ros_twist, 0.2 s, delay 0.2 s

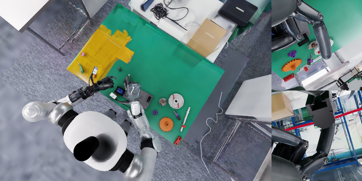R 396 81 303, 59 67 -45, 55 8 83, 26, tips 74 130 60, 55 130 143, 33 96 74, 11 104 76, -12 113 68. L 346 164 240, 41 -77 48, -87 -19 45, 39, tips 50 -124 95, 3 -139 150, -10 -96 73, -31 -98 75, -50 -97 68. Camera 291 -68 1117, 11 7 -99, 59 -80 1

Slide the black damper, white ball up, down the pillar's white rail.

right_twist: {linear: {x: 0.007, y: -0.030, z: 0.005}, angular: {x: 0.57, y: 0.77, z: 0.01}}
right_gripper: {position: 0.017}
right_thumb: {thumb_x: 0.000, thumb_y: 0.000, thumb_z: 0.000}
right_index: {index_x: 0.000, index_y: 0.000, index_z: 0.000}
right_middle: {middle_x: 0.000, middle_y: 0.000, middle_z: 0.000}
right_ring: {ring_x: 0.000, ring_y: 0.000, ring_z: 0.000}
right_little: {little_x: 0.000, little_y: 0.000, little_z: 0.000}
left_twist: {linear: {x: 0.000, y: 0.000, z: 0.000}, angular: {x: 0.00, y: 0.00, z: 0.00}}
left_gripper: {position: 0.043}
left_thumb: {thumb_x: 0.000, thumb_y: 0.000, thumb_z: 0.000}
left_index: {index_x: 0.000, index_y: 0.000, index_z: 0.000}
left_middle: {middle_x: 0.000, middle_y: 0.000, middle_z: 0.000}
left_ring: {ring_x: 0.000, ring_y: 0.000, ring_z: 0.000}
left_little: {little_x: 0.000, little_y: 0.000, little_z: 0.000}
